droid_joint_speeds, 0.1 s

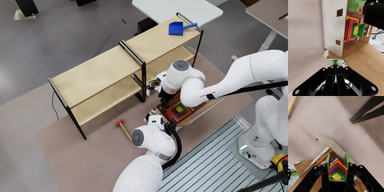R joints 68 -1 -31 -129 1 138 -11, 448 -62 94, 14 15 -98, 74 -67 0, 48. L joints -85 -16 33 -153 -68 163 8, 289 -8 84, 2 -67 -75, 6 -74 67, 0. Camera 9 392 1150, 44 -32 -84, -60 -80 0

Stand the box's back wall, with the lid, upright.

[0.00, 0.01, 0.00, 0.02, 0.01, -0.01, 0.00, 0.45, 0.08, -0.10, -0.08, -0.08, 0.17, 0.02, -0.16, 1.00]
